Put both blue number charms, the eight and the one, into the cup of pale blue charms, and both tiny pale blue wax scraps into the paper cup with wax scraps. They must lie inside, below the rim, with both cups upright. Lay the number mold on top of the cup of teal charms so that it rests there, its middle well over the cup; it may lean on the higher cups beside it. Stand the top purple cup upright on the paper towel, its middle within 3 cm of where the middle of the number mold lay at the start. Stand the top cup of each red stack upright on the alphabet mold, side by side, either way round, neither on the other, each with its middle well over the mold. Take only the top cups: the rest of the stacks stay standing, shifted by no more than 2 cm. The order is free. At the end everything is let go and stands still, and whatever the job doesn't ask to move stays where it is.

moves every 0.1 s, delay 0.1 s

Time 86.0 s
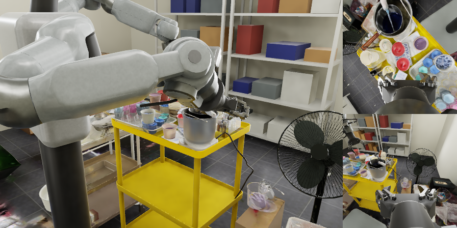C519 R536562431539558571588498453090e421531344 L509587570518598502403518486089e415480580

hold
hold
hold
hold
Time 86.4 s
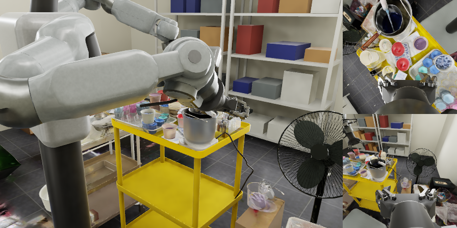C519 R536562431539558571588498453090e421531344 L509588570517598502403517486089e415480580

hold
hold
hold
hold
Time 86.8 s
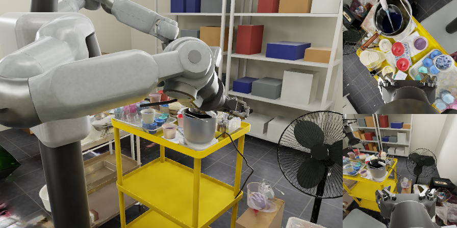C519 R536562431539558571588498453090e421531344 L509588570517598502403517486089e415480580

hold
hold
hold
hold
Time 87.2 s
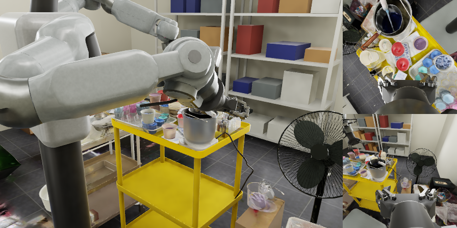C519 R536562431539558571588498453090e421531344 L509588570517598502403517486089e415480580

done
